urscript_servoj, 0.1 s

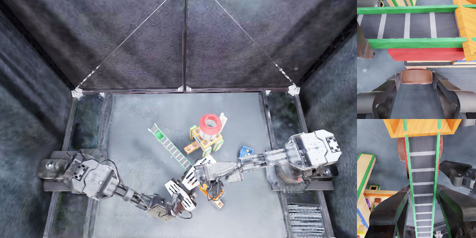R joints 8 11 9 -15 59 -118, -20 -23 116, 18 21 -96, -70 72 2, 30. L joints -25 33 7 53 60 85, -54 -11 28, 61 -34 -71, -69 -67 -28, 51. Camera -188 18 1056, 40 2 -92, 0 -100 -2
servoj([0.1437, 0.1994, 0.1496, -0.2542, 1.0346, -2.0679]) # right
rq_move(125) # right
servoj([-0.4335, 0.5772, 0.1203, 0.9210, 1.0482, 1.4828]) # left
rq_move(35) # left

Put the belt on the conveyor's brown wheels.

servoj([0.1766, 0.1806, 0.1693, -0.3173, 1.0234, -2.0184]) # right
rq_move(255) # right
servoj([-0.4292, 0.5821, 0.1029, 0.8980, 1.0650, 1.5078]) # left
rq_move(210) # left
